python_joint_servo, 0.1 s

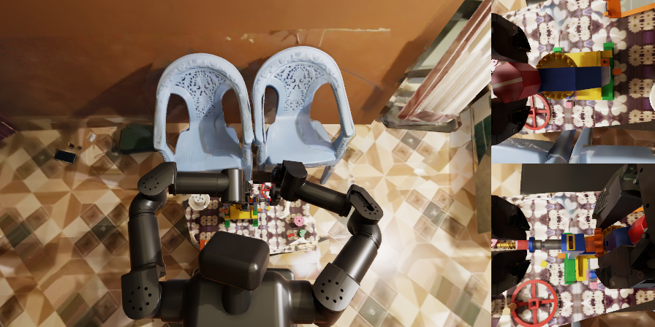R joints -74 -42 85 -109 -15 64 67, 403 -133 236, -16 17 -97, 99 1 -16, 13. L joints -91 17 -102 -102 -108 -70 5, 399 -19 236, 10 -16 -98, 100 0 10, 42. Camera 35 -27 1405, 43 2 -90, 2 -100 -1
right.servo_j([-1.286, -0.732, 1.490, -1.898, -0.264, 1.110, 1.175])
right.gripper.move(0.013)
left.servo_j([-1.597, 0.299, -1.773, -1.788, -1.887, -1.217, 0.089])
left.gripper.move(0.042)

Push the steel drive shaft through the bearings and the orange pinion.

right.servo_j([-1.288, -0.719, 1.490, -1.892, -0.266, 1.114, 1.176])
right.gripper.move(0.000)
left.gripper.move(0.000)
